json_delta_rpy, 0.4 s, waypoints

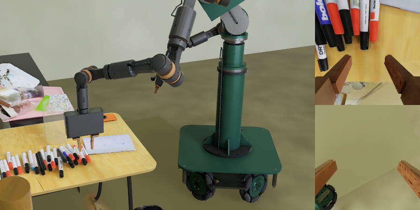R 402 -429 -64, 32 -3 -95, -4 -100 2, 72. L 594 593 77, 0 1 -100, -90 -44 0, 39. Base. Camera 204 2081 887, 7 -92 -39, -100 -8 0

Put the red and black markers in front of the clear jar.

{"right": {"position": {"x": 0.1, "y": 0.1, "z": 0.0}, "rotation": {"roll": 0.1, "pitch": 0.0, "yaw": 0.0}}, "left": {"position": {"x": 2.1, "y": -6.8, "z": -58.8}, "rotation": {"roll": -0.4, "pitch": -0.1, "yaw": -0.6}, "grip": 0.53}, "base": {"forward": 0.0, "left": -0.1, "turn_left": 0.0}}
